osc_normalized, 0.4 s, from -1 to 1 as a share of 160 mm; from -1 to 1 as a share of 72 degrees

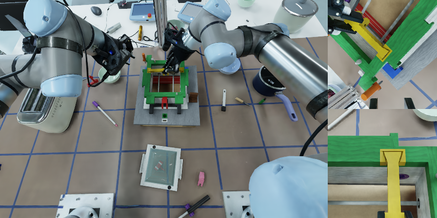R 623 -11 248, 1 53 -84, 100 -2 0, 20. L 604 125 346, 42 -29 -86, -53 69 -49, 28. Camera 182 -28 795, 41 4 -91, -2 -100 -6

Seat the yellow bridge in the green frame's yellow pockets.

[0.000, 0.003, -0.006, 0.000, 0.000, 0.000, 1.00, 0.000, 0.000, 0.000, 0.000, 0.000, 0.000, 0.38]
